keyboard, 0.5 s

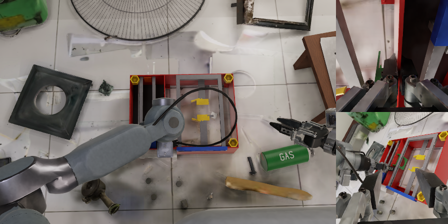R 283 891 247, -77 42 47, 62 65 43, 46. L -9 1121 308, 0 97 26, -100 1 -2, 3. Camera 1183, 0 96 30, 100 0 0

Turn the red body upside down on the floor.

L> z21
